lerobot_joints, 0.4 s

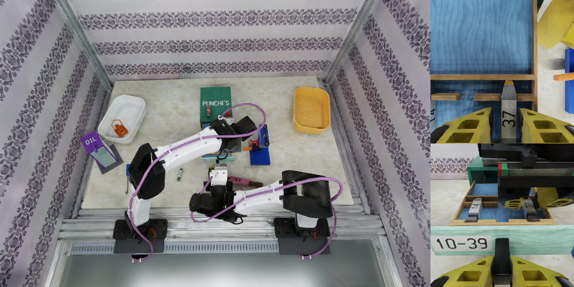R joints 84 101 49 -4 77 55, 199 7 134, 98 1 -18, 1 -100 0, 12. L joints -58 114 100 -61 -22 -55, 292 -26 140, 45 2 -89, 2 -100 -1, 21. Camera -162 3 957, 49 1 -87, -1 -100 -2
{"right_j1.pos": 84.2, "right_j2.pos": 100.9, "right_j3.pos": 49.3, "right_j4.pos": -3.8, "right_j5.pos": 77.0, "right_j6.pos": 55.2, "right_grip.pos": 13, "left_j1.pos": -57.6, "left_j2.pos": 114.1, "left_j3.pos": 99.8, "left_j4.pos": -61.1, "left_j5.pos": -22.3, "left_j6.pos": -55.0, "left_grip.pos": 22}

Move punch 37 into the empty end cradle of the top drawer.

{"right_j1.pos": 84.2, "right_j2.pos": 100.9, "right_j3.pos": 49.3, "right_j4.pos": -3.8, "right_j5.pos": 77.0, "right_j6.pos": 55.2, "right_grip.pos": 0, "left_j1.pos": -57.7, "left_j2.pos": 113.1, "left_j3.pos": 104.5, "left_j4.pos": -68.0, "left_j5.pos": -21.2, "left_j6.pos": -54.9, "left_grip.pos": 21}
